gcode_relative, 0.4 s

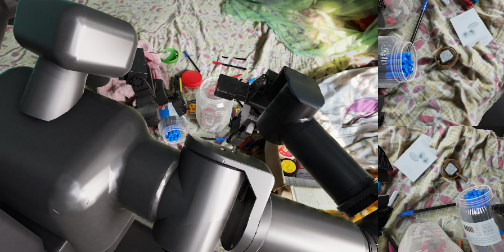R 355 -171 153, 1 36 -93, 97 24 10, 17. L 319 24 137, 17 -19 -97, -59 77 -26, 82. Camera -140 -285 860, 53 27 -80, 45 -89 0

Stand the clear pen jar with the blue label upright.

T1 G91 G1 X0.0 Y-0.2 Z0.0 A0.0 B0.0 C0.0 S17.0
T2 G91 G1 X2.2 Y-0.6 Z-10.5 A-0.4 B0.4 C0.7 S82.4
